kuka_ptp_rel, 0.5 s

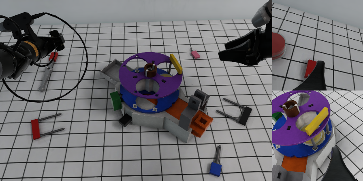R joints -6 108 -80 65 59 -89, 454 -162 189, 37 76 -53, 82 -53 -20, 43. L joints 2 120 -80 39 -9 -53, 592 312 123, 89 -5 -44, 8 -96 27, 73. Camera 17 48 581, 64 1 -77, -1 -100 -2

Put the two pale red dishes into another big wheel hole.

R: GRIP(42.4)
L: PTP_REL {A1 6.64, A2 6.72, A3 -2.04, A4 2.32, A5 -9.90, A6 8.82}
L: GRIP(73.5)
